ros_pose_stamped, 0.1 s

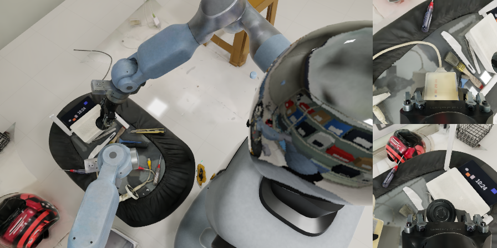R 611 -3 92, 31 39 -87, 77 -63 0, 57. L 465 64 72, 36 -16 -92, 65 -67 37, 62. Camera 78 179 1030, 25 -35 -90, -81 -58 0
right_pose: {position: {x: 0.6114, y: -0.0027, z: 0.0919}, orientation: {x: -0.874, y: -0.413, z: -0.232, w: 0.112}}
right_gripper: {position: 0.0572}
left_pose: {position: {x: 0.4647, y: 0.0638, z: 0.0721}, orientation: {x: 0.903, y: 0.381, z: 0.136, w: 0.147}}
left_gripper: {position: 0.0623}

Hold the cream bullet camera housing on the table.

right_pose: {position: {x: 0.6357, y: 0.0100, z: 0.0868}, orientation: {x: -0.876, y: -0.410, z: -0.231, w: 0.107}}
right_gripper: {position: 0.0460}
left_pose: {position: {x: 0.4646, y: 0.0638, z: 0.0719}, orientation: {x: 0.903, y: 0.381, z: 0.136, w: 0.147}}
left_gripper: {position: 0.0492}
